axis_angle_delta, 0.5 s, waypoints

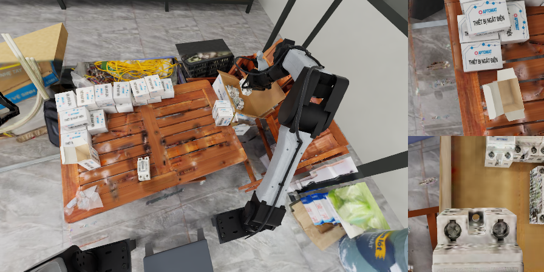R 502 -398 38, 39 27 -88, -5 -95 -32, 30. L 276 277 306, 48 -1 -88, 0 -100 1, 98. Camera 47 -5 583, 40 -24 -88, -24 -96 15

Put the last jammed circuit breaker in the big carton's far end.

right position: 1.8 -0.3 -8.3; rotation: 0.97 0.09 0.23 2.2; gripper: 0.0
left position: 0.0 0.0 0.0; gripper: 9.8
